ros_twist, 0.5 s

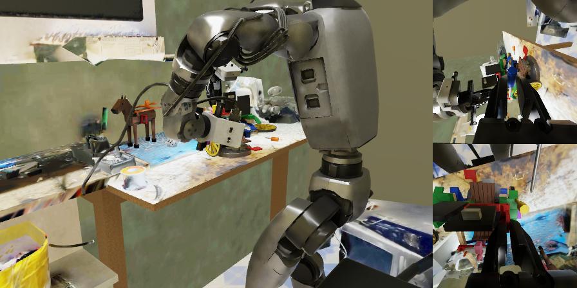R 240 83 135, -12 1 -99, 23 97 -1, 5. L 138 152 105, 11 -97 -24, 7 24 -97, 12. Camera -363 749 302, 64 -71 -29, -74 -67 0

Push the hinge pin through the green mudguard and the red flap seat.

right_twist: {linear: {x: -0.002, y: 0.000, z: -0.007}, angular: {x: 0.00, y: 0.00, z: 0.00}}
right_gripper: {position: 0.000}
left_twist: {linear: {x: 0.000, y: 0.000, z: 0.000}, angular: {x: 0.00, y: 0.00, z: 0.00}}
left_gripper: {position: 0.000}
